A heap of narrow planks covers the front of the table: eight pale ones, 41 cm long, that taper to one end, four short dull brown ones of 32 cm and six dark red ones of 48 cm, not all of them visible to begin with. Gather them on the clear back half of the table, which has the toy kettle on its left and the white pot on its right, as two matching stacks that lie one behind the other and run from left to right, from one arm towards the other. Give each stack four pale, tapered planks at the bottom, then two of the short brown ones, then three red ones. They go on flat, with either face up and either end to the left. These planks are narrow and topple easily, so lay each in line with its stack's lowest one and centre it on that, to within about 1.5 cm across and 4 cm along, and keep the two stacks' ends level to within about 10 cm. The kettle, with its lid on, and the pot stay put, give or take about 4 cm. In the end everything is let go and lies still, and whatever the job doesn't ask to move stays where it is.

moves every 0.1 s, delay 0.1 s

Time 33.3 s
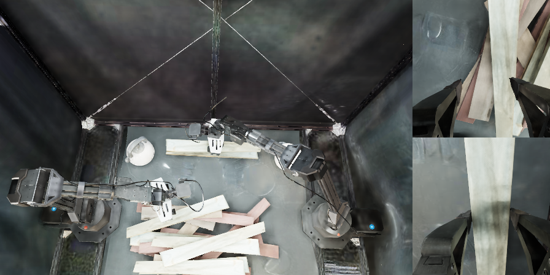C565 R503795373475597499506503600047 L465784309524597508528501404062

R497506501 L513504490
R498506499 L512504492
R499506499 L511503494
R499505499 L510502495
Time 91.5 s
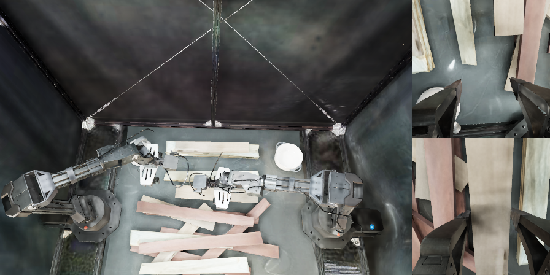C565 R508789321476597501510502599049 L454775335526597498490501401062

R499496532 L491503475
R498498532 L502508478
R496499533 L511513476
R496499539499499500490 L517516471500501501500
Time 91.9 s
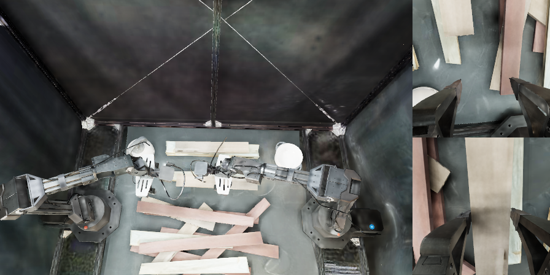C565 R508788333476597501508501600049 L453776326527596498489500401062

R497499532 L513514479
R497499532499499501490 L518515484
R495499534 L524519486500501503500
R494498539 L530520484
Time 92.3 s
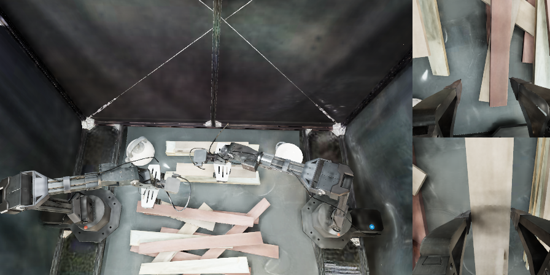C565 R507788346476597499506502600049 L459781317526597497488500401062

R497498532 L525513489
R496497532500500501490 L527512490
R495497535 L531513490501500500500
R495498537 L534515488
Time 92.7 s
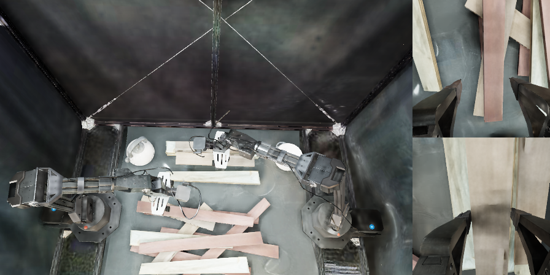C565 R507788357476597499507502600049 L466785312525597497487500401062

R497498532500499501490 L528513491
R497498524 L525511493500501500500
R496499517 L523510494
R495499512 L521509494
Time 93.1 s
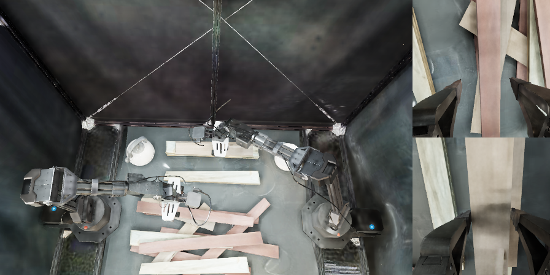C565 R507789367476597499506502600049 L474789308525597497485500401062

R496497510 L519507495
R497498510 L516506496
R498497509 L514506498
R498497508 L512506498
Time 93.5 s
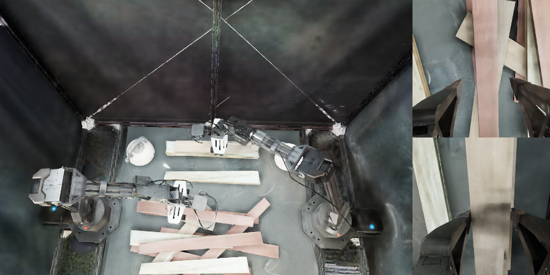C565 R506790370476597499506502600049 L478791306525597496485500401062

R497497507 L513504498
R497497507 L512505498
R498497506 L512504498
R498496504 L509503499
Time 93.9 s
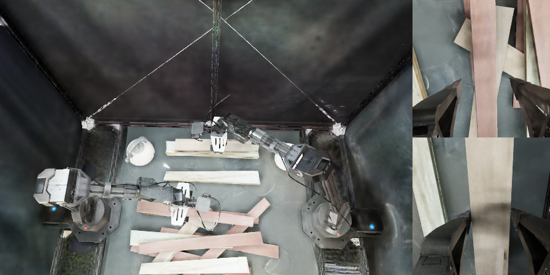C565 R506790372477597499506502600049 L481792305525597496485500401062

R498496503 L507502500
R498496501 L506502501
R498496501 L506502501
R498496502 L505502502
R498496501 L504502501
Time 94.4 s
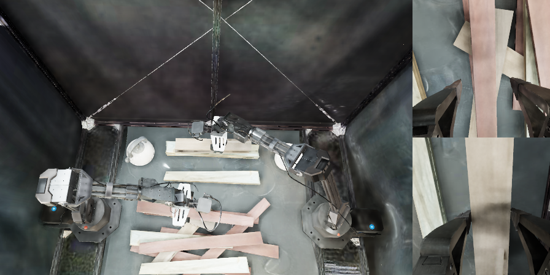C565 R506790373476597499506502600049 L482792304525597496485500401062

R499496502 L504500501
R499497501 L503501501
R499498500 L501500500
hold
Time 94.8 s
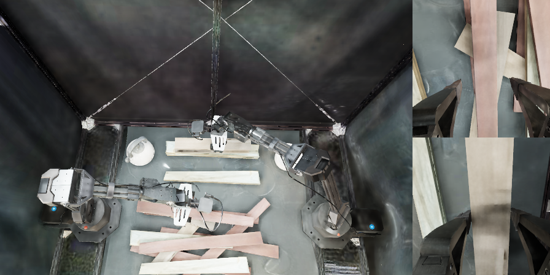C565 R505790373475597499505503600049 L483793305525597497485500401062

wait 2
R499503500 L501508499
R499507500 L502517498
R499512500 L502524498
R501515499 L498527498
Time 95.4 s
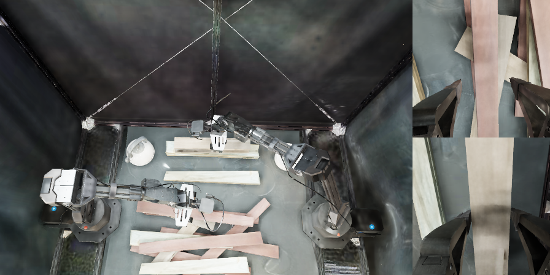C565 R504790374474597500505501600049 L485796304527596497485501401062

R502517497 L496525498
R503515497 L494522498
R502513497 L494515498
R503513497 L494513499
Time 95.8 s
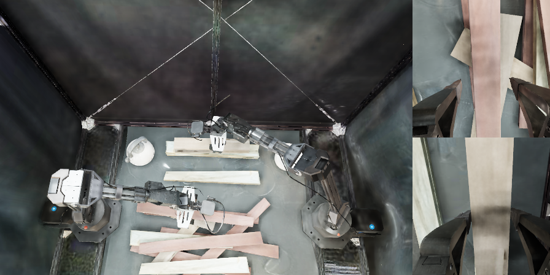C565 R504792374474597500505501600049 L486802304527596497485501401062

R503512497 L494513499
R503513497 L494513500
R502512497 L493513500
R503513497 L493513500
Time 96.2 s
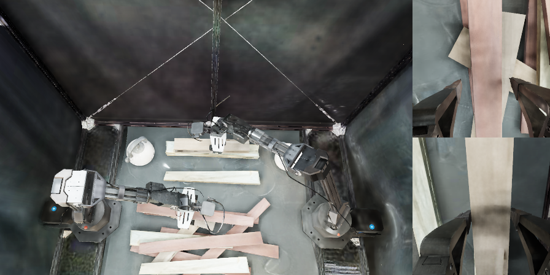C565 R504794374474597500505501600049 L486805304527596497485501401062

R503512497 L493513500
R503512497 L494510500
R503509497 L493507500
R503508497 L494505500
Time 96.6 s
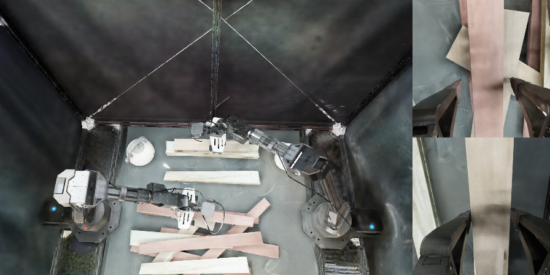C565 R504795374474597500505501600049 L486807304527596497485501401062

R503508497 L493505500
R503507497 L493504500
R502505497 L493504500
R501503498 L496502500
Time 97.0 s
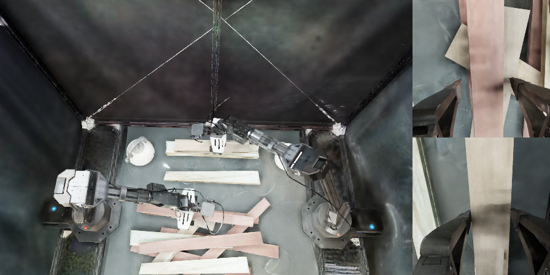C565 R505796374475597499505502600049 L485808304526596497485501401062

R501502499 L497501500
hold
hold
hold
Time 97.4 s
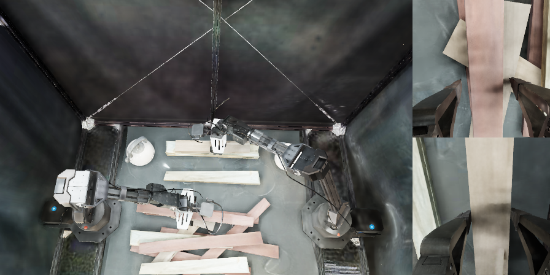C565 R505797373475597499505502600049 L484809304525597497485500401062

hold
R499500499500501500515 L500499501500500500467
R500500499500501500515 L500500500500500500467
R500500500500501500511 L500500501501500500479
L500500500501500500489
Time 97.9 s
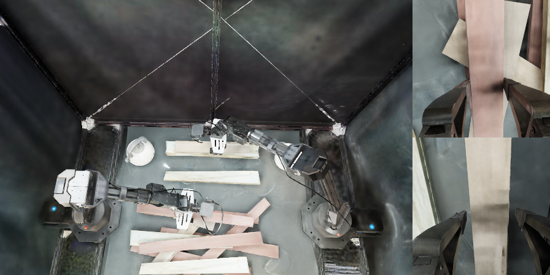C565 R505797373475597499505502600062 L484809304525597496485500401041

L501499500500500499489
L501500500500500499489
hold
R502487500 L500492500
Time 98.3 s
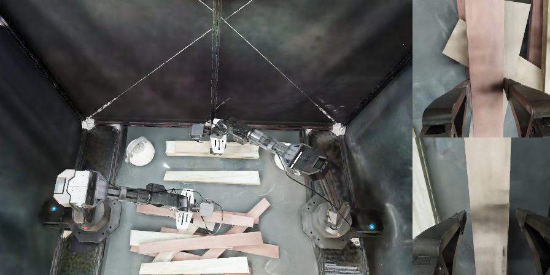C565 R505797374475597499506502600062 L484809304526597497485501401041

R502475498 L500485500
R517463487 L501472501
R530452479502498502500 L504462502
R536458475502498502500 L509462507
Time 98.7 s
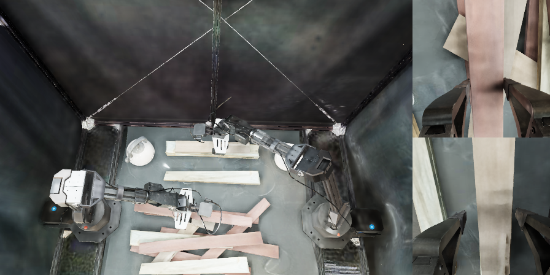C565 R509792370477597498506504600062 L482805304524597497485500401041

R536471476 L510467511500499498490
R534480477 L511471515
R524486485 L510477512500498498490
R524487485501499502500 L511481515500498498490
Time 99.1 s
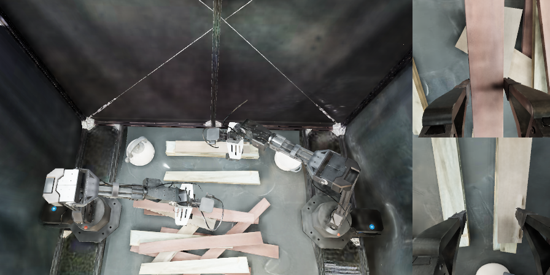C565 R521782361476597499505503600062 L483796306523597497485501401041

R528488483 L512482518500498497490
R533487479500498501500 L513482522500498497490
R524489485 L511485518
R524491484 L512488519
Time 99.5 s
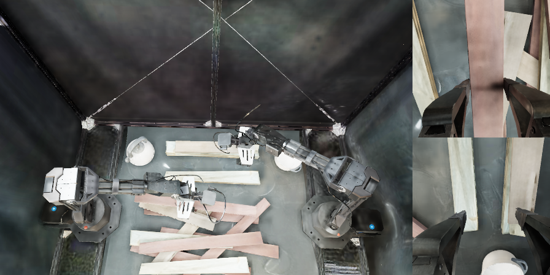C565 R531778354475597499504502600062 L485792313524597498487501401041

R527491479 L513489521500499498490
R531490475 L513492524499498499490
R522493481 L510495519
R520495478500498500500 L511495519
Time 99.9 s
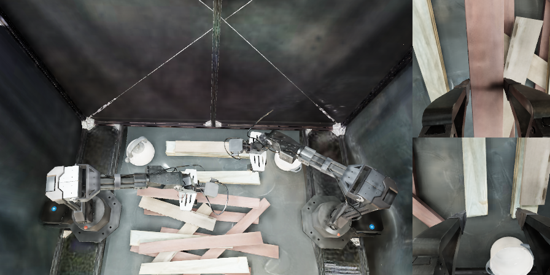C565 R539775348475597499504502600062 L488790318524597498487501401041

R522495473 L512496520500498499490
R524494468 L513496524
R517496475 L510496520
R514498472 L510497520
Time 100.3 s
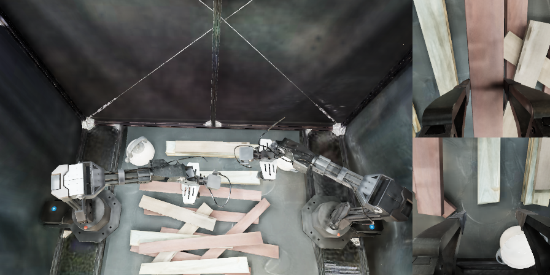C565 R547773339474597499503501600062 L490789324524597498489501401041

R513499467499499499500 L512496521500498499490
R513499460 L513497525
R509501471 L510497520
R502503470499498499500 L510497521
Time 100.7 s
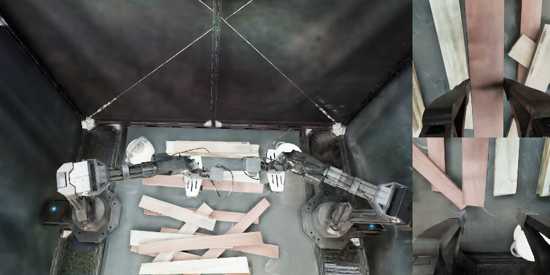C565 R551771328474596499502501600062 L492789331524597498490501400041

R497504466 L511496522500498499490
R494505459500497499500 L512496525
R495505470500497499500 L510496521
R489507474 L510497520
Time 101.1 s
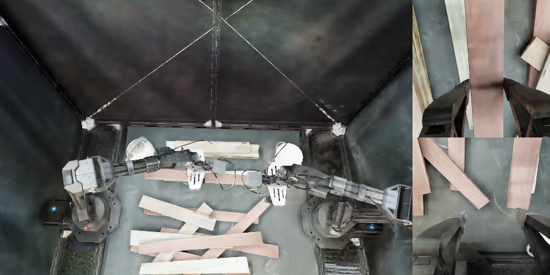C565 R551771316474596498501502600062 L494789337523597499492501400041

R482509474 L511496522
R477511467500497498500 L511497525500498499490
R481508475500497499500 L509496521
R477508479 L509496521
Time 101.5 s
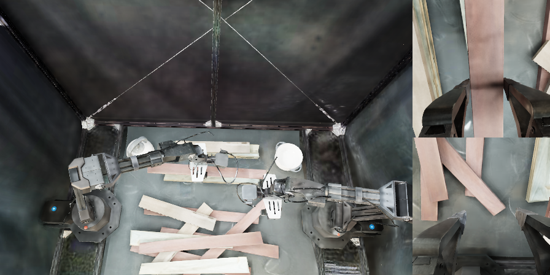C565 R546773306474597498500502600062 L497790344523597499493500400041

R471509480 L510496522
R466510475500498500500 L510496526500498499490
R473507480501497500500 L508496521
R472508482 L508495521
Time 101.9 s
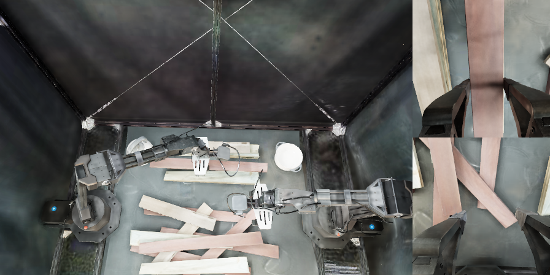C565 R538776298475597497499502600062 L498790350522597499494500400041

R467509482 L508495523
R462511479500498500500 L509495527500498498490
R471509484 L507495522
R471509485 L506495522
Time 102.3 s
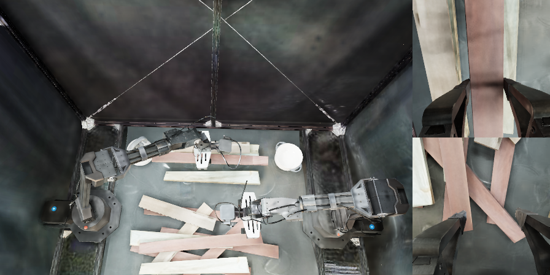C565 R528779292475597497498502600062 L500790357522597499495500400041

R467509484 L506495523
R461511480501498500500 L506495526
R471508484 L504494522
R470508484 L504494520
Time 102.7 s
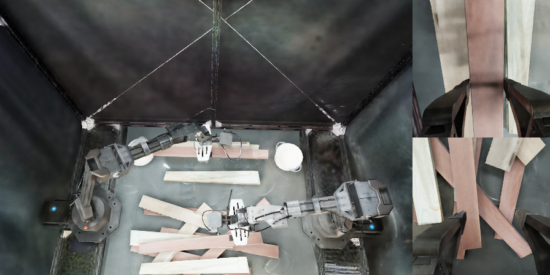C565 R517783286476597497497502600062 L501790364522597499496500400041

R465509484 L504495521
R463510481 L504495522
R471508485500498501500 L503495520
R476507487 L504497515
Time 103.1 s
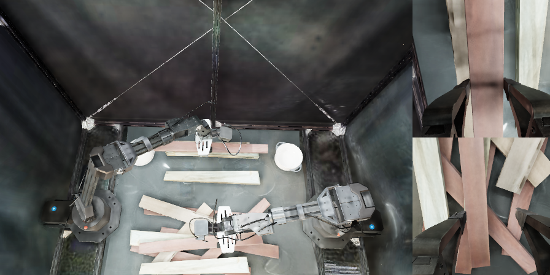C565 R508785282475597497497502600062 L501791369522597499496500400041

R477506489 L504498510
R478505489 L504498507
R482504489 L504497508
R485503491 L504496508
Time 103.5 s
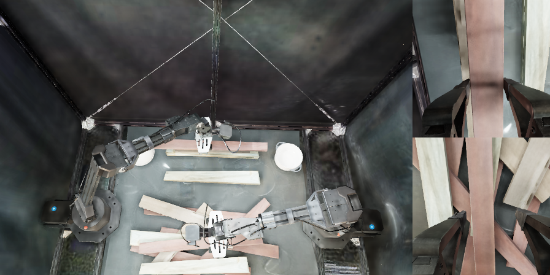C565 R500788278475597497496502600062 L501792372522598498496499400041

R487502493 L504495508
R488501494 L504495507
R489500494 L504496507
R489501494 L503496507
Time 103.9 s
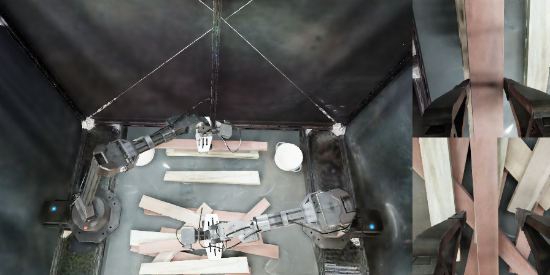C565 R497789276475597497496502600062 L501793372522598498496499400041

R489501495 L504495507
R491500496 L504494506
R494499497 L504494506
R496499497 L504494505
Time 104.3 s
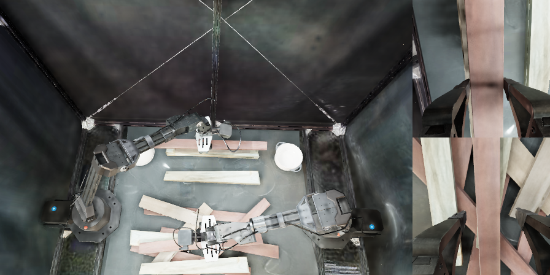C565 R495789276475597497496502600062 L501793373522598498496499400041

R497498497 L504494505
R497498498 L503495504
R497498498 L502496503
R497499498 L500498501
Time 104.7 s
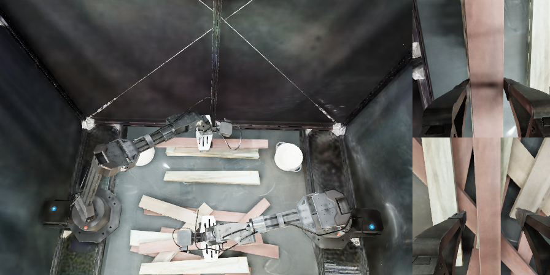C565 R495789275475597497496502600062 L502792374524597499496500400041

R498499499
hold
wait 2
R499512501 L502506499
R499522503 L503511499
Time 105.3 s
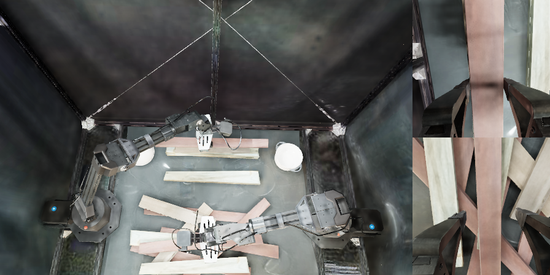C565 R494789275474597497495502600062 L502792374524597499496500400041

R500523503 L503513499
R502523503 L501513498
R503521503 L501513498
R503519503 L500513497
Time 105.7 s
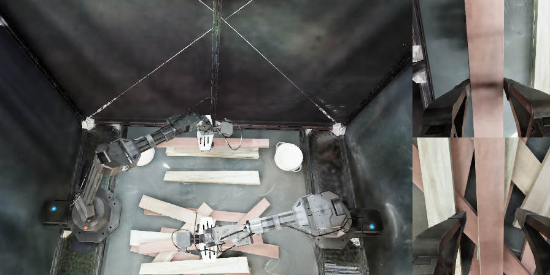C565 R493796275474596497495502600062 L503794375525597500497501400041

R503517503 L499513496
R503515503 L498511496
R504514503 L498511496
R504513503 L498510496
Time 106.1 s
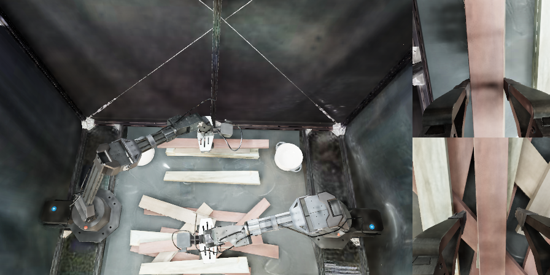C565 R493800275474596497495502600062 L504796375525597500496501400041

R503512503 L498510496
R503511504 L498510497
R503508504 L498509497
R504506504 L498507496
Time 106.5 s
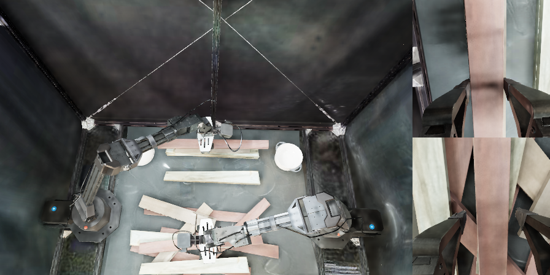C565 R493803275474596497495502600062 L504798375525597500496501400041

R504505503 L498506496
R503504503 L498505496
R503504503 L498505496
R504504503 L499505497
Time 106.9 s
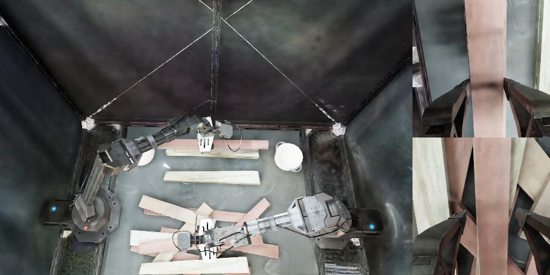C565 R493803275474596497495502600062 L503798375525597500496501400041

R503503503 L499504498
R501501503 L500503498
R500501502 L500502498
hold
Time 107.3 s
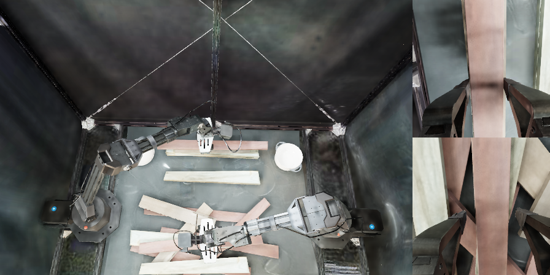C565 R494804275474597497495502600062 L503799375524597499496500400041

hold
hold
hold
R500500500500499500466 L500500499500500500524
R500500500500499500466 L500500499500500500524
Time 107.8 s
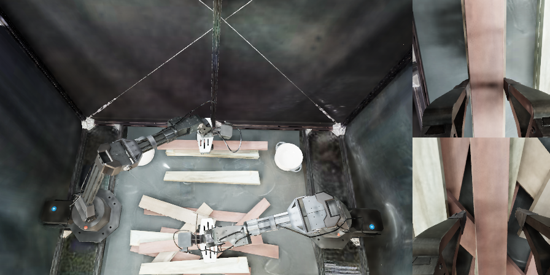C565 R494804275474597497495502600049 L503799375524597499496500400047

R499500500500500500479 L501499500501500500516
R500499500500500500488
R500499500500500500488
R500499500500499500488
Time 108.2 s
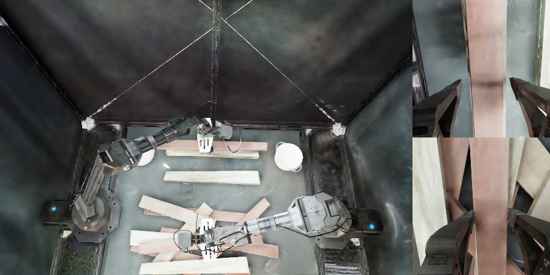C565 R494804275474597497495502600041 L503800375524597500496501400062

hold
R500489500 L499487499
R500478500 L498475499
R501462503 L487461487
R501447505 L478449477
